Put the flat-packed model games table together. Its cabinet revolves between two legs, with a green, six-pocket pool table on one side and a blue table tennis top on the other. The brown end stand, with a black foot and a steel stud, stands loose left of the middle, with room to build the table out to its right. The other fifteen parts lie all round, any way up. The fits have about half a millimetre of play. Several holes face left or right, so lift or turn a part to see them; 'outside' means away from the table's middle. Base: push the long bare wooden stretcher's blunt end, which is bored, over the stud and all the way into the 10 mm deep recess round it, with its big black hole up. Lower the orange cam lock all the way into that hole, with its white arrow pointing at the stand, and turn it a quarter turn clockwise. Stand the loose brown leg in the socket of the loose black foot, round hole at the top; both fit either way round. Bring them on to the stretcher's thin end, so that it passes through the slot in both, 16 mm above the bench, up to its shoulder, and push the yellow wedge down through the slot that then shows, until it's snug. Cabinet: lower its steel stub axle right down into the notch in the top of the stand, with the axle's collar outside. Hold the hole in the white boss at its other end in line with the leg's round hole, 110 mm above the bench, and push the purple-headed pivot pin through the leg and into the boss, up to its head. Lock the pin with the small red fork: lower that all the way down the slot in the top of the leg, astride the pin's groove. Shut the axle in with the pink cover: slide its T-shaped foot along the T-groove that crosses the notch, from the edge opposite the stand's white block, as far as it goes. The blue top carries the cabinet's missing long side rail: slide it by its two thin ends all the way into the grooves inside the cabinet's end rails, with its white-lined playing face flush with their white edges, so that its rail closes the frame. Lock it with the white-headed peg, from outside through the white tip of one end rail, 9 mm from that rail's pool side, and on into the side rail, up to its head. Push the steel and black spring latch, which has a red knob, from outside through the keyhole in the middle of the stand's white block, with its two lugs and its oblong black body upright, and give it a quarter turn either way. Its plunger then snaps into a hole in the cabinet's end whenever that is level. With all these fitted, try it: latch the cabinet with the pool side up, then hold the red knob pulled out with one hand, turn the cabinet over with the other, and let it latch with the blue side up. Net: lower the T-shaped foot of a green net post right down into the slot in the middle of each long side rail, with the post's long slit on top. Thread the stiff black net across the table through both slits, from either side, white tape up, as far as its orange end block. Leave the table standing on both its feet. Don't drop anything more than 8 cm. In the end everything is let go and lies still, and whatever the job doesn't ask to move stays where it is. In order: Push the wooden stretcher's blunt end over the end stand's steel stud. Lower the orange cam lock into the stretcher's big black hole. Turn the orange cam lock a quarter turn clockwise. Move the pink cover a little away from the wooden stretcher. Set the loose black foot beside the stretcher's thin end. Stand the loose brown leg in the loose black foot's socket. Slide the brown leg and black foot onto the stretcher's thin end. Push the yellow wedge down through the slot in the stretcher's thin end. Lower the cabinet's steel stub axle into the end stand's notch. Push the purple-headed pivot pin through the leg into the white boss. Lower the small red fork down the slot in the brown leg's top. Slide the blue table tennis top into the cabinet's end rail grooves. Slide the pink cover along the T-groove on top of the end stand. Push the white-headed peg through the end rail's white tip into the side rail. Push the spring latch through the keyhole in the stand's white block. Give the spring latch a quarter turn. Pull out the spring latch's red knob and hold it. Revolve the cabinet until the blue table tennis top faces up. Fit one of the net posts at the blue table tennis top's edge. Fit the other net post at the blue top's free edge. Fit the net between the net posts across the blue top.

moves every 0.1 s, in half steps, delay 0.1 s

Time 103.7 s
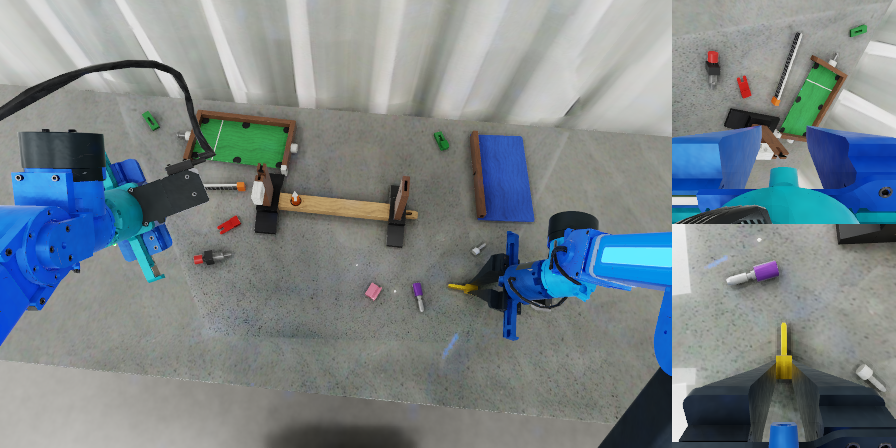C568 R557687296451587510518499598013 L438632312502585553466451580038

R500500498500500500494
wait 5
R500480500
R500460500
R498456506508488500490
R495464512516476499490
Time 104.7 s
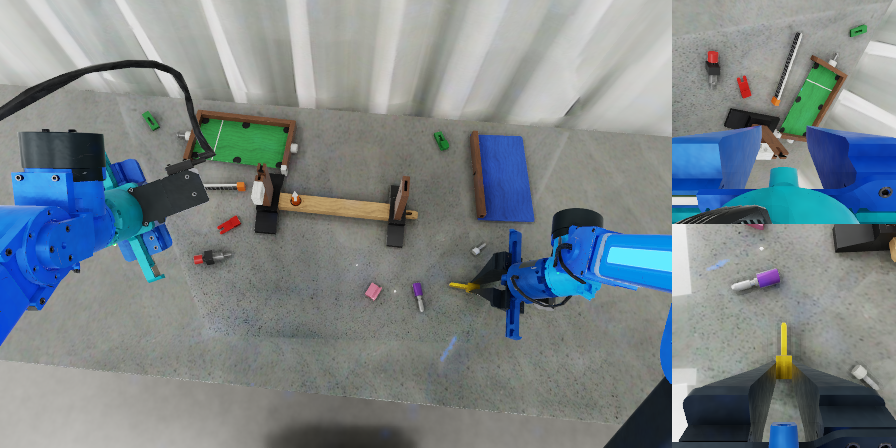C568 R557682296451586510516498599013 L438632312502585553466451580038

R485478521528454503490
R479484529538440504490
R475490533544432504490
R475494531546430504490
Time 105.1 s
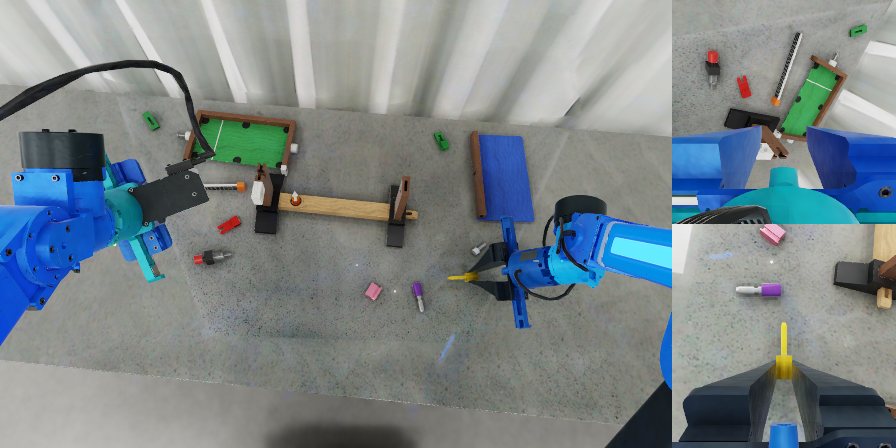C568 R555679300447584511490481598013 L438632312502585553466451580038

R475492531550430504490
R475492531550432504490
R475492533552432504490
R475492533554432504490
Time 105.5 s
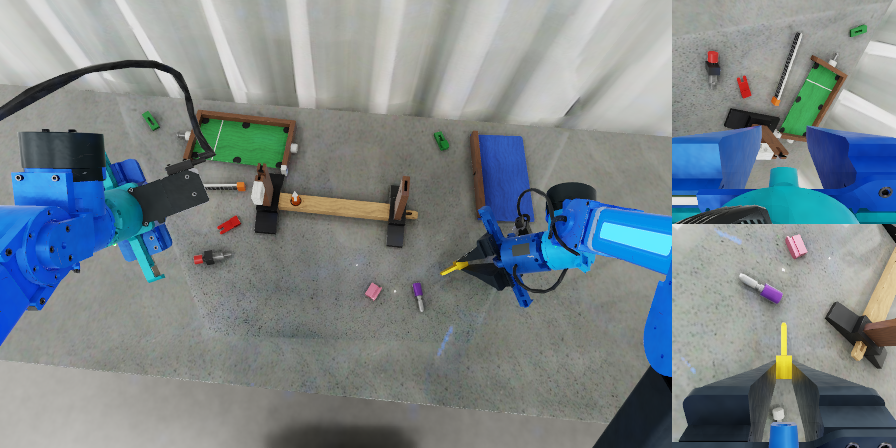C568 R551678305441580511453454575013 L438632312502585553466451580038

R475490533556434504490
R473490533556436506490
R473490533558436505490
R473490533560436505490
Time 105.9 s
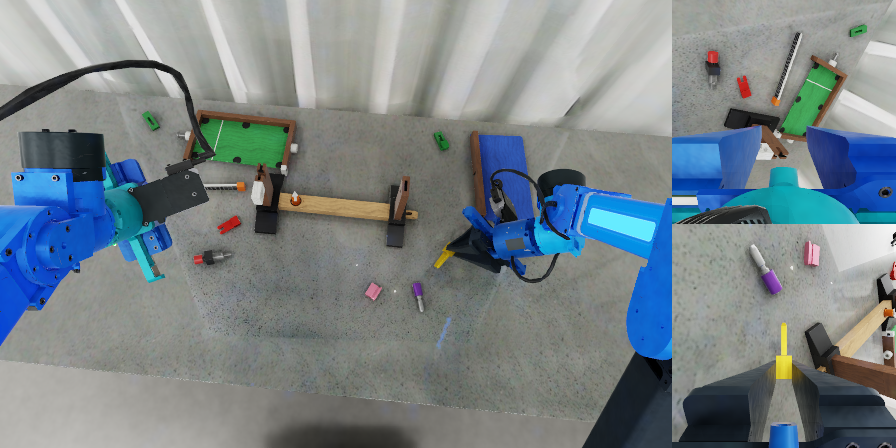C568 R546677312434574512430434527013 L438632312502585553466451580038

R473490533562438505490
R473488533562440507490
R473488533562440507490
R473488533564442507490
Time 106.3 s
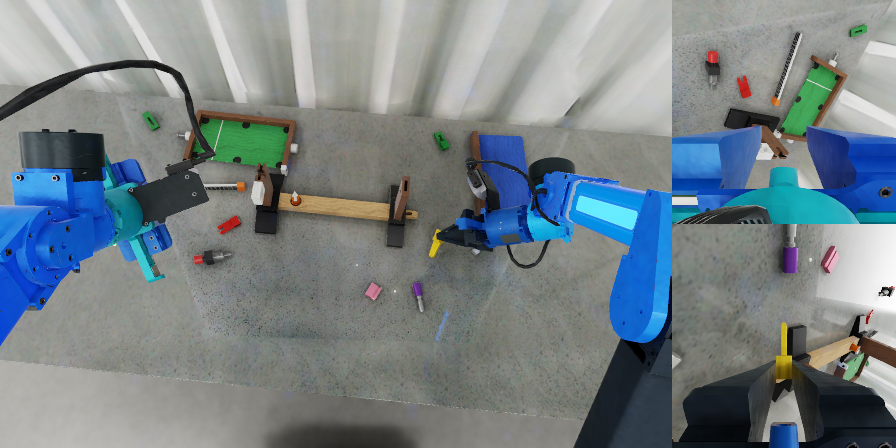C568 R542675317428568512431432475013 L438632312502585553466451580038

R473488533566442507490
R473488533566444507490
R473488533566446507490
R471488531568448509490
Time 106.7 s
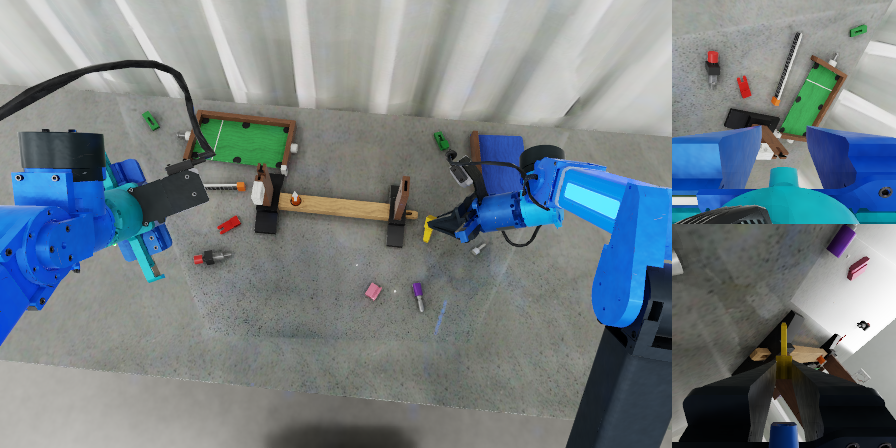C568 R538674323423562512449450430013 L438632312502585553466451580038

R471488529566450509490
R473488529564452509490
R477488525554460508490
R481490519546468508490
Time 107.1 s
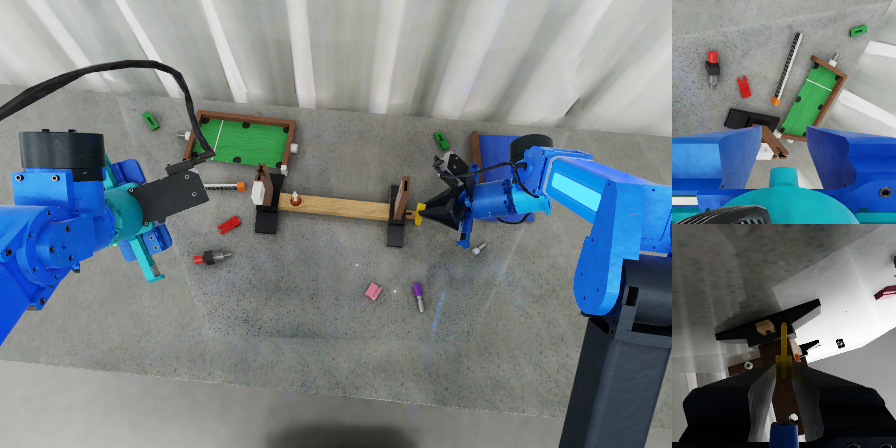C568 R535673328418556511472477407013 L438632312502585553466451580038

R483492515536476508490
R485492513530480509490
R488492509518488507490
R492492504508494506490
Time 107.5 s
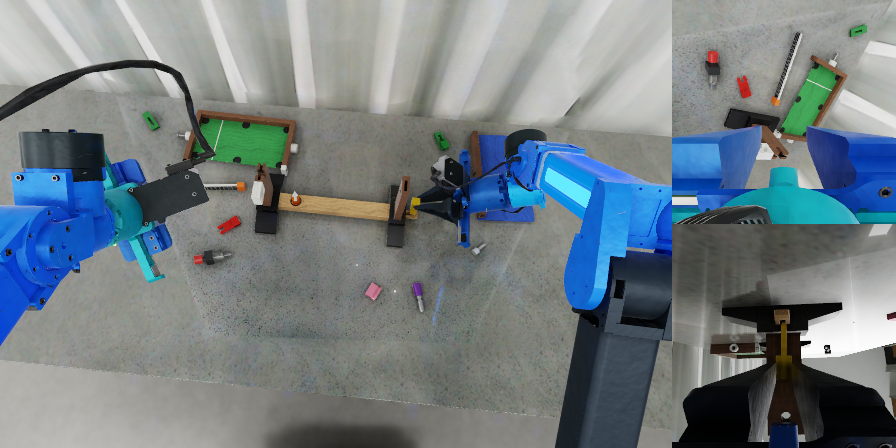C568 R533673330416553511486497401013 L438632312502585553466451580038

R494494502504498506490
R494496502502498506490
R494496502502500506490
R494496500500500506490
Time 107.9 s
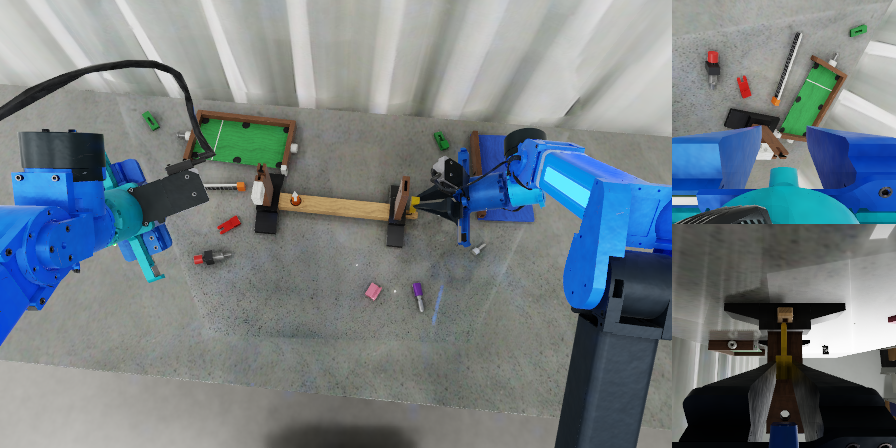C568 R533673330415552510488500401013 L438632312502585553466451580038

R496496500
hold
hold
hold
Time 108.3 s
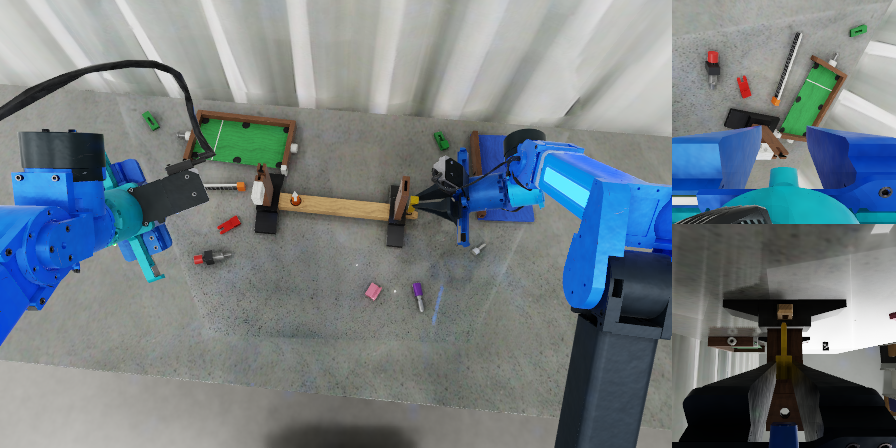C568 R532672330414550511488500401013 L438632312502585553466451580038

hold
R500502500
R498504500
R498506498500502502490
R498506498
R500504498
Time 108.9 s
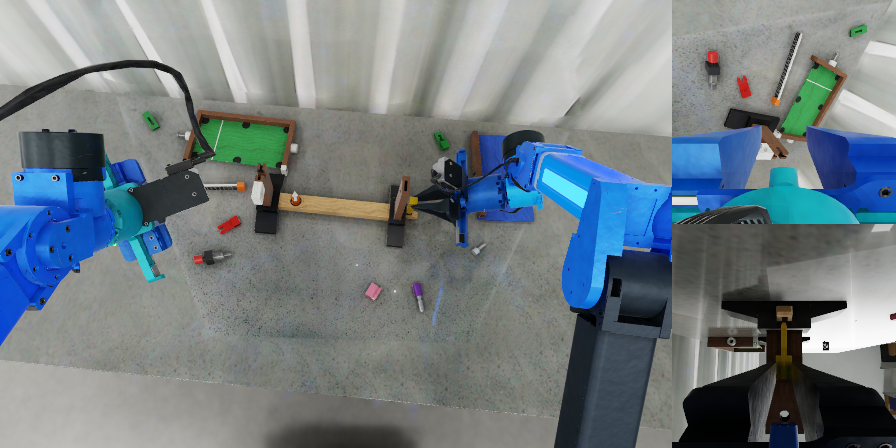C568 R532673330414550511487499401013 L438632312502585553466451580038

hold
hold
hold
hold
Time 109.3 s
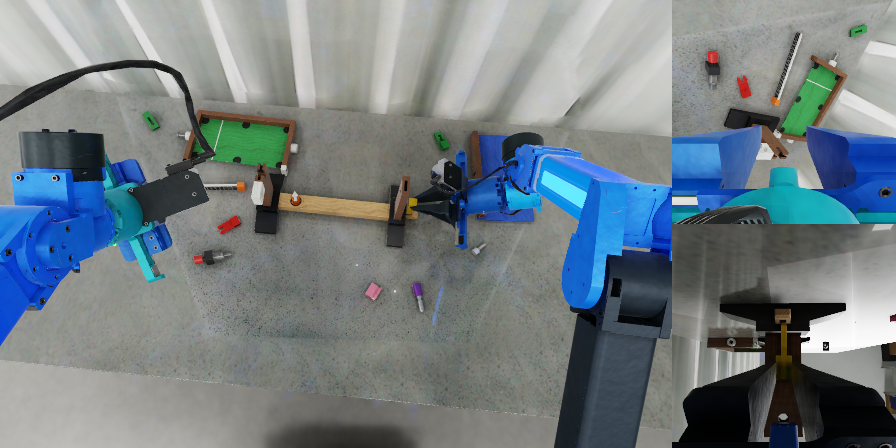C568 R532673330414549511487499401013 L438632312502585553466451580037

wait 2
R500502502
R500504502
R500506502
R500508500
R500510500
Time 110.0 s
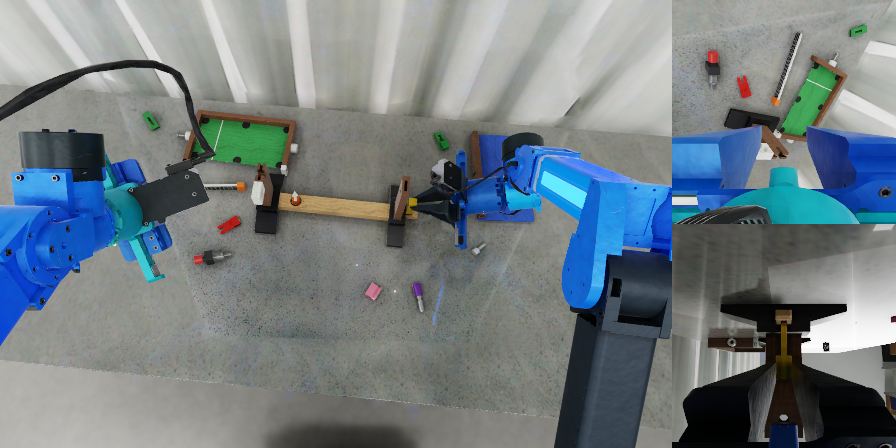C568 R532674330414549511487500401013 L438632312502585553466451580037

R500512500500498500490
R500512500
R500506498
R500504498
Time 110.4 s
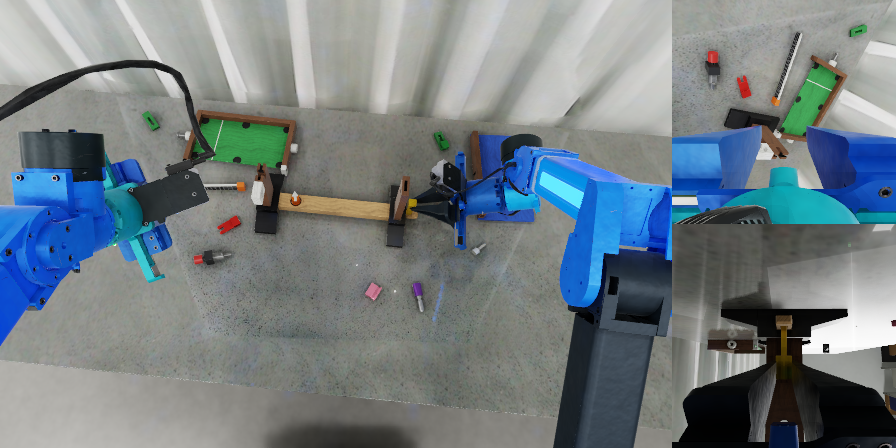C568 R532675330414549511487500401013 L438632312502585553466451580037

hold
hold
hold
hold
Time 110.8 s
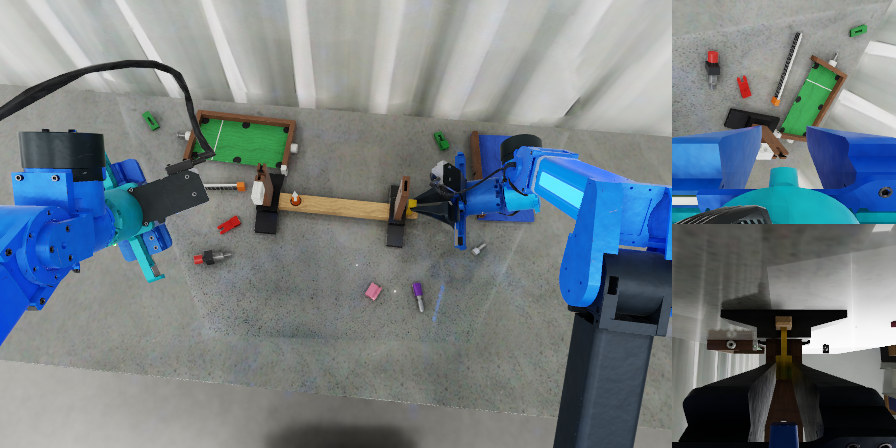C568 R532675330414549511488500401013 L438632312502585553466451580037

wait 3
R500504500
R500512500
R500518500
R500520502
R500518502
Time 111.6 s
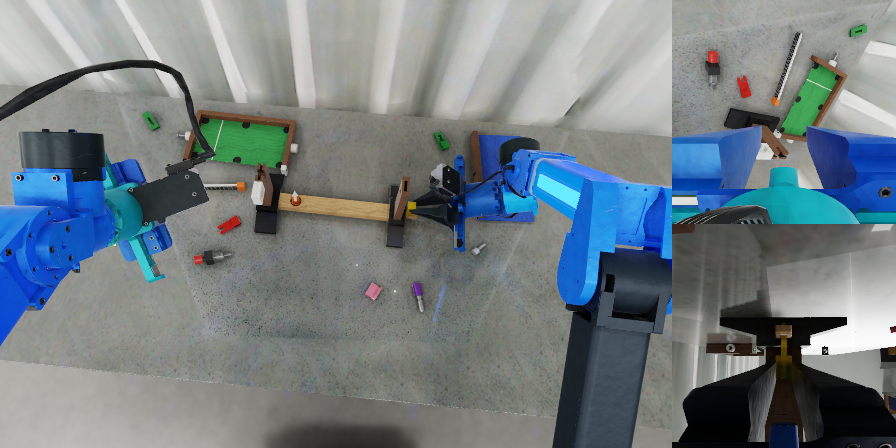C568 R532677330413549511487499401013 L438632312502585553466451580037

R498520500
R498522500
R500524500502498494490
R500526500500498492490
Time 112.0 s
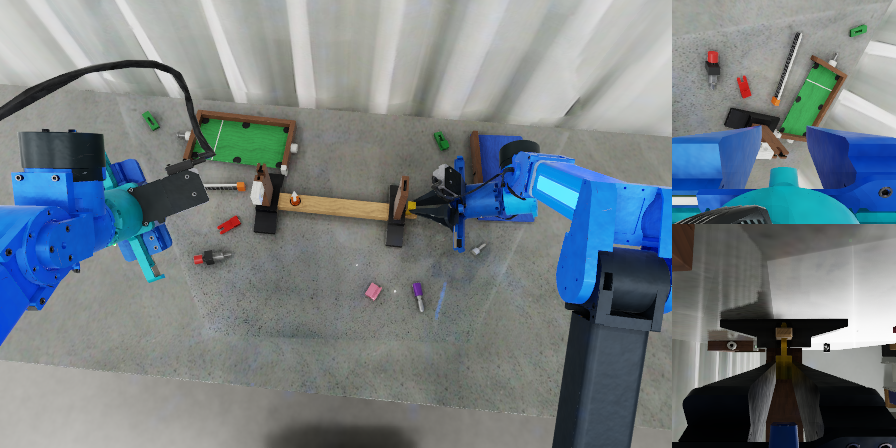C568 R532677330412546511487500401013 L438632312502585553466451580037

R500528498500498492490
R500526496500498490490
R502528496500498490490
R502532496499498488490
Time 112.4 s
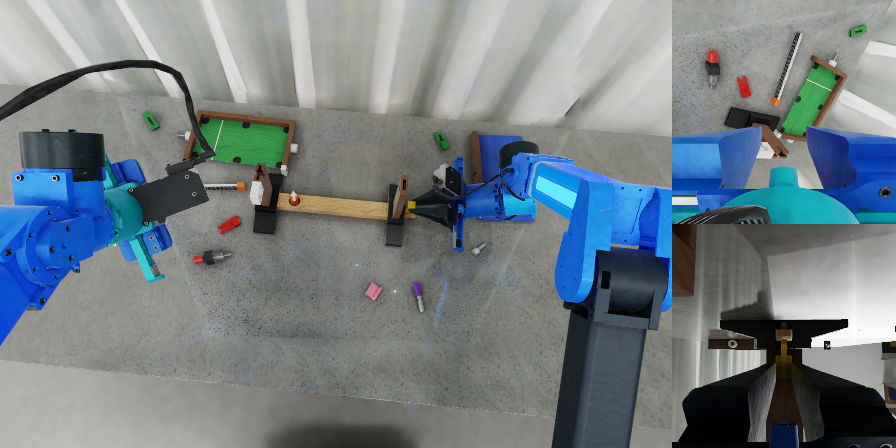C568 R532678331411544512487499401013 L438632312502585553466451580037

R502534496499498488490
R500500500500500500490
hold
R500504500
R500504500
R500504500
R500504500
R500504500
R500504500
R500504500
R500504500
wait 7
R500502498500500500514
R500502500500500500509
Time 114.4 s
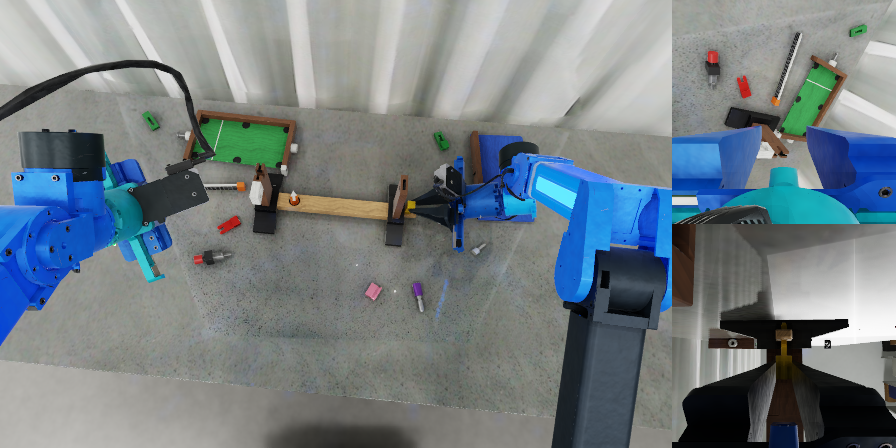C568 R532678331411544512487499401014 L438632312502585553466451580037

R500500500500500500506
R500490500
R502490500
R500490500
R500490500
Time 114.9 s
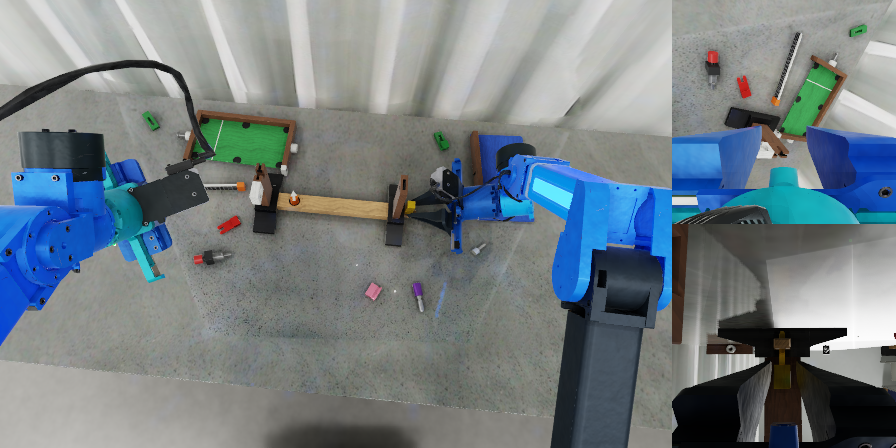C568 R531680330412545511487499401022 L438632312502585553466451580037

R500492502
R500494502
hold
hold
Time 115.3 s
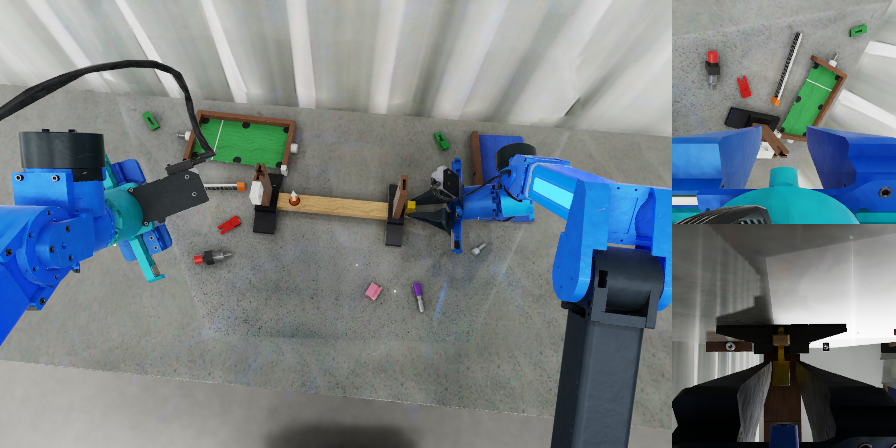C568 R531679330411544511487499401022 L438632312502585553466451580037

hold
hold
hold
R516492497 L505490486498504502486
R534484497 L513478469494508506486
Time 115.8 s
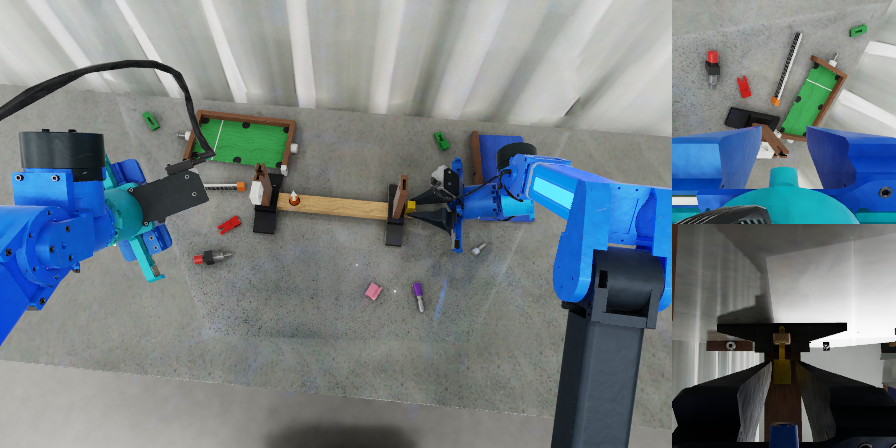C568 R531678330411544511487499401022 L438632312502585553466451580034

R546472488506506492500 L541490470485522517493
R547466480509512484500 L561512479477534527500
R549458474518524465500 L580548500470546535500
R549454468526534453500 L587570516466552540500
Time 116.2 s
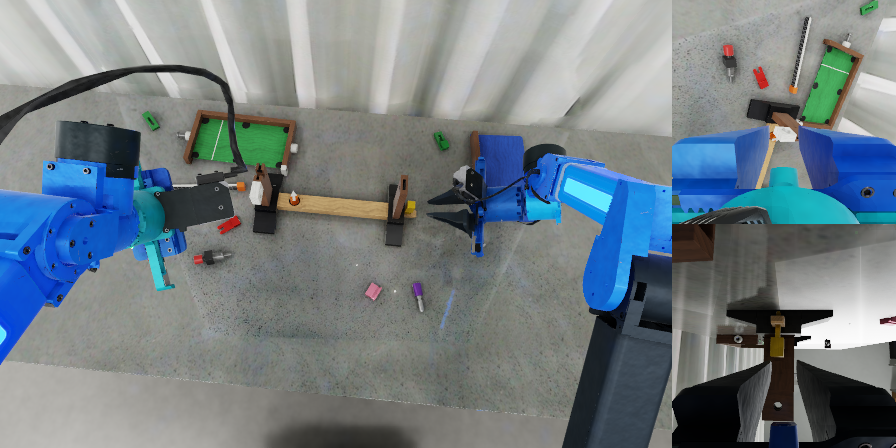C568 R540672327415549518481503402022 L448631309501589545485456588024

R555448470532542445500 L586586534466552540500
R559446473534546444500 L578588543468550539500
R561444471532548445500 L570592551472544535500
R563440471532548445500 L566594553473542533500
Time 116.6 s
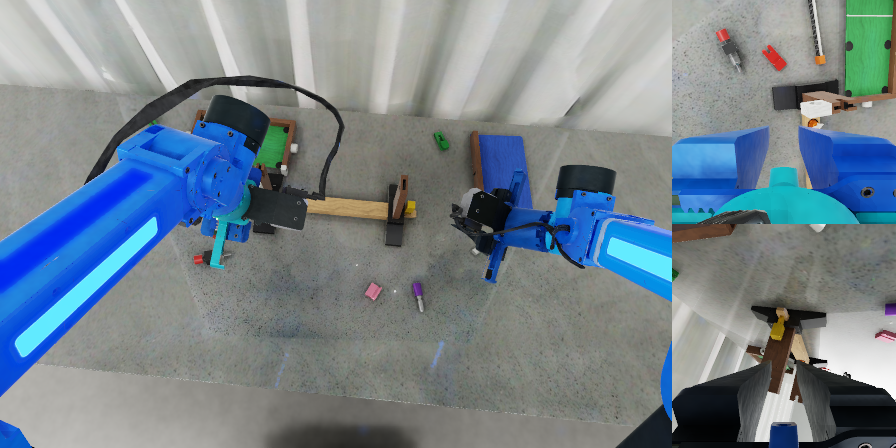C568 R548661318442567546464530412022 L465647317492596527523475594024

R559440471532544447500 L554592556475538529500
R557444473530542451500 L547590556477534527500
R549450476524538459500 L532580549481526523500
R543456482520532465500 L522568537485520519500
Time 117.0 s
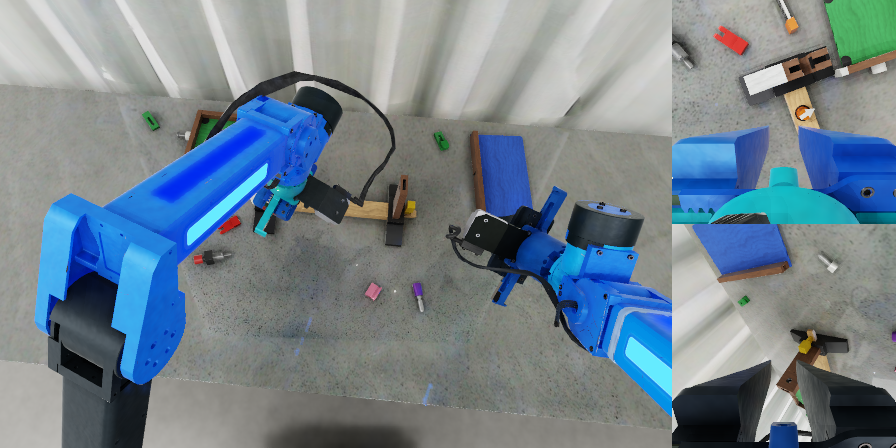C568 R557650310479569569458557429022 L477664330482597518546492589024

R535464486517526471500 L509552528489514513500
R530470489515522477500 L501544524492510508500
R518480495509514486500 L494530508492506506500
R510488502506508494500 L492518496494502506500
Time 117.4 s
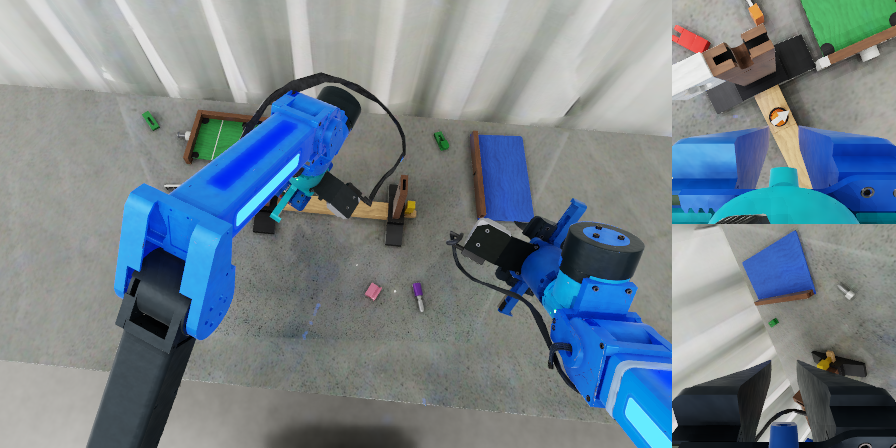C568 R563645307501565576460570441022 L481673337479596516553498585024

R506494504504504498500 L492510490494502506500
R506494504504504498500 L492508492496502504500
R506494504504504500500 L494510492494502504500
R504494504504504500500 L492510492494502504500
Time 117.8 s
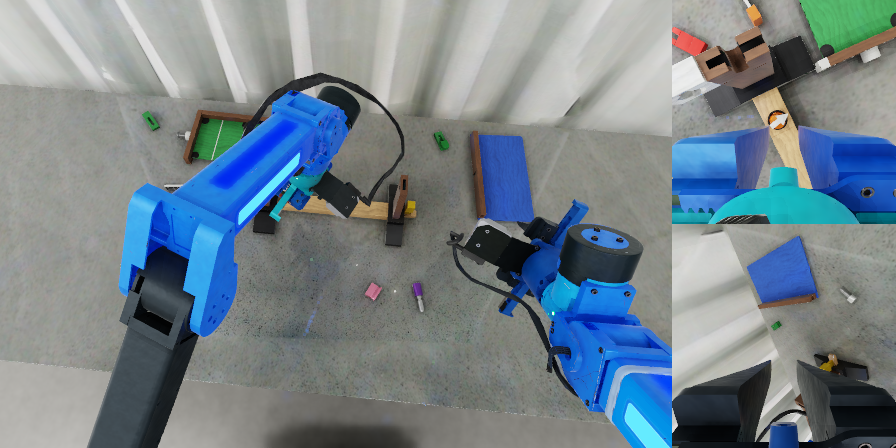C568 R563644307502565576460571441022 L481673337478596515553499585024

R502494504 L494508492
R502496502 L496504494
L498504496
hold
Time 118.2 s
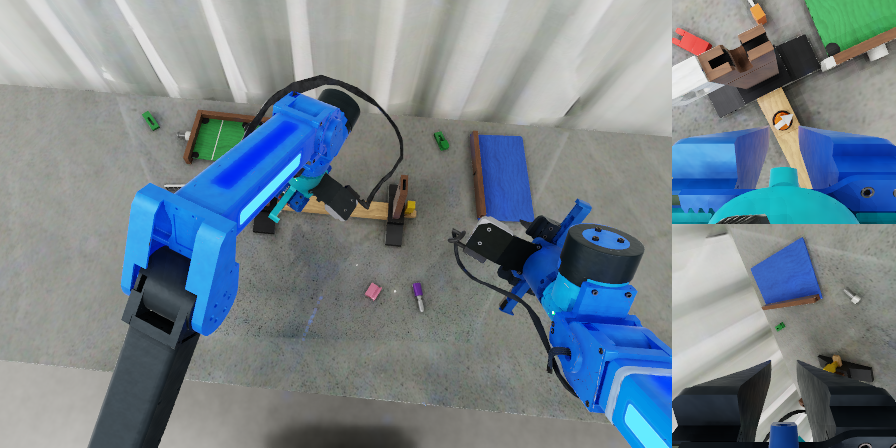C568 R563644307503564577459571443022 L480674337477596514553501585024

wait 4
L498508502
L496516504
L496522506
L496520506
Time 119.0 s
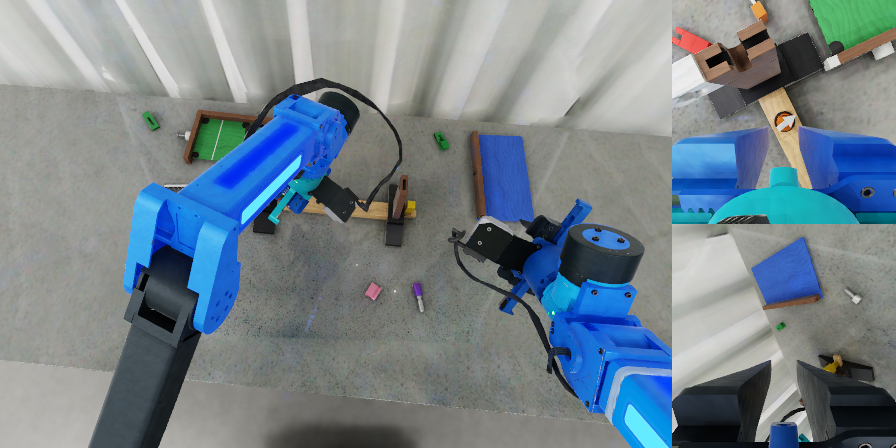C568 R563644307503563577459571443022 L480676336477596513554502584024

L498518504
L498516504
L498516506
L498516504
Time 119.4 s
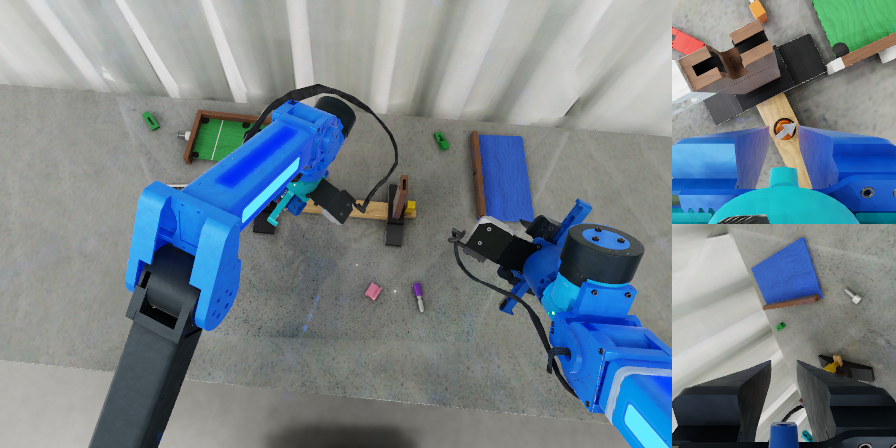C568 R563644307503563577459571443022 L479679337477596513553502585024

L498514504
L500506504
L500504504
hold
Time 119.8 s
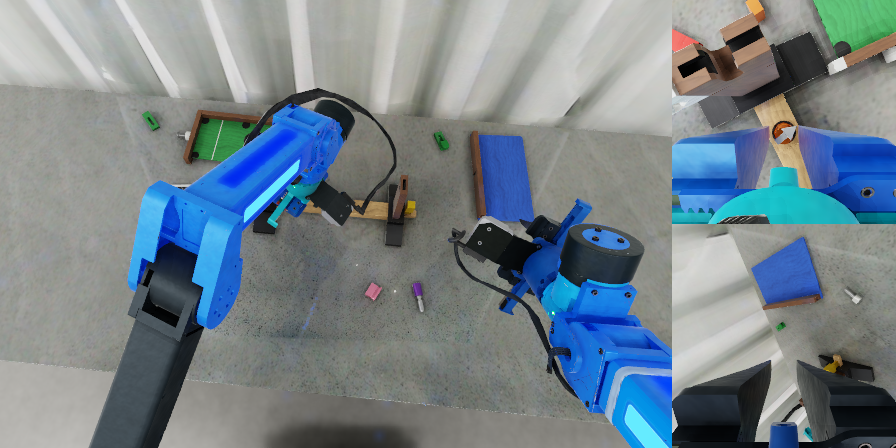C568 R563644307503563577459571443022 L479681337477596513554502584024

hold
hold
hold
hold
hold
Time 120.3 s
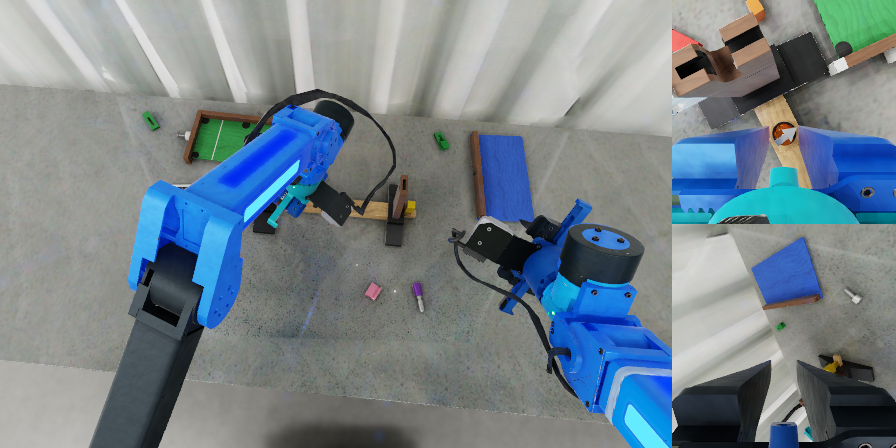C568 R563644307503563577459571443022 L478681337477596513553502584024

hold
L500498500502500502482
L500498500502500502482
L498500498500500500491
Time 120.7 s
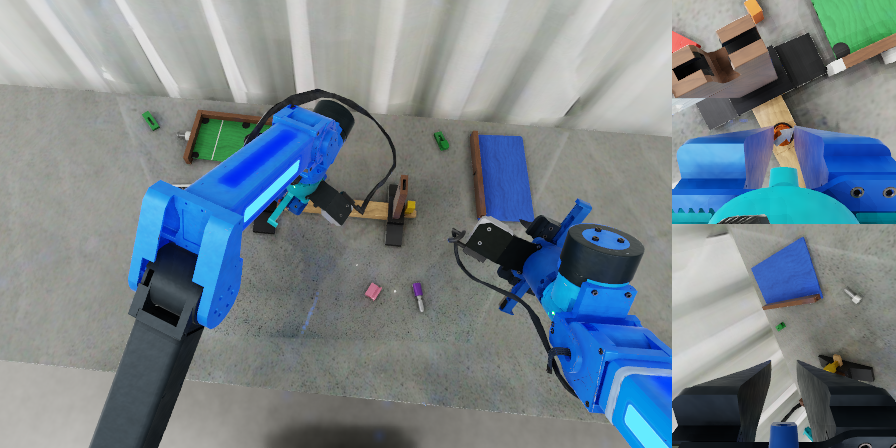C568 R563644307503563577459571443022 L479681338476596514554501584016

L498500498500500500491
L500500498500500500491
hold
hold
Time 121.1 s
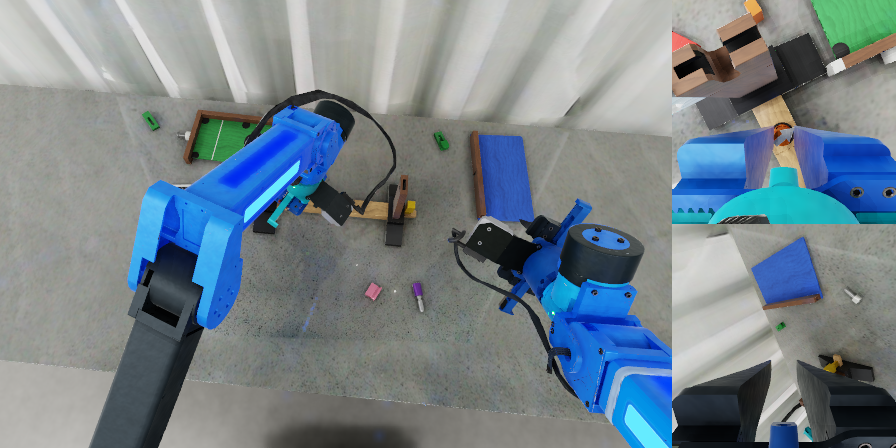C568 R563644307503563577459571443022 L479681338476596514554501584016

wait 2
L500500500500500500514
L500500498500500500510
L500500500500500500507
L500496502
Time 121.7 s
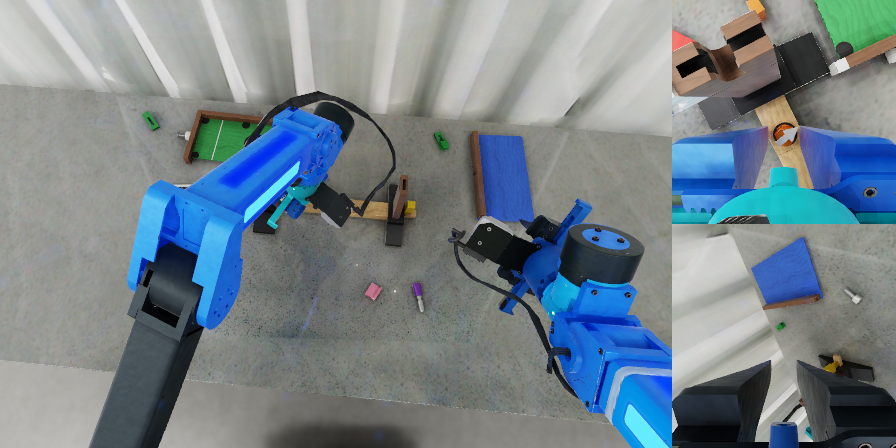C568 R563644307503563577459571443022 L478682337476596513554502584026

L502496504
L502496504
L500496504
hold
hold
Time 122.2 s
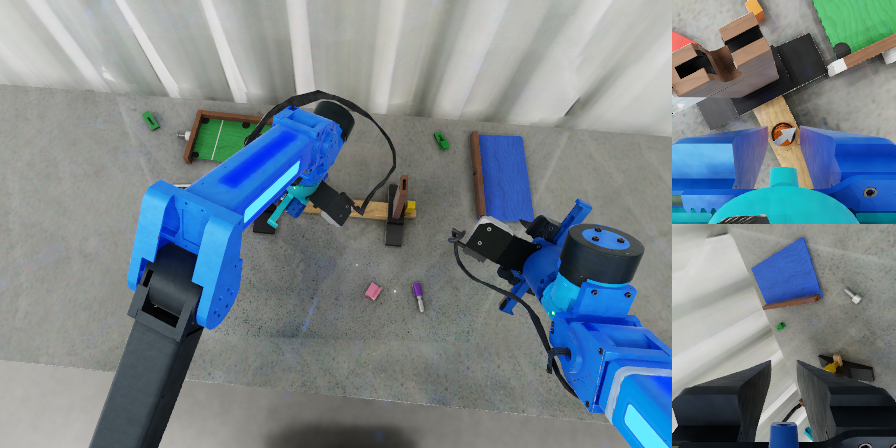C568 R563644307503563577459571443022 L478681338476596514554501584026

hold
L504480498
L506460496
L503446476
L502444454500498500500
L481442431506486492500
